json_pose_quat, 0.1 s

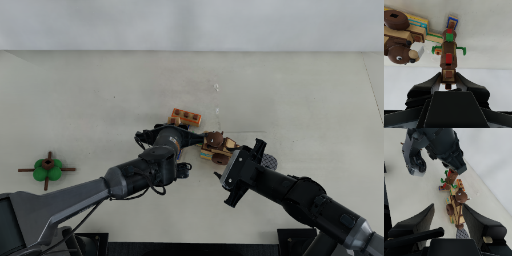R 203 -77 202, 51 55 -66, 84 -47 26, 60. L 300 56 194, 70 -4 -72, 3 100 -2, 31. Camera 2 2 849, 42 1 -91, 1 -100 0
{"right": {"position": [0.203, -0.077, 0.202], "rotation": [0.095, -0.758, -0.505, -0.402], "gripper": 0.060}, "left": {"position": [0.300, 0.056, 0.194], "rotation": [0.376, 0.010, 0.926, -0.016], "gripper": 0.031}}

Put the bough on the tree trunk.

{"left": {"position": [0.300, 0.057, 0.188], "rotation": [0.374, 0.013, 0.927, -0.016], "gripper": 0.000}}
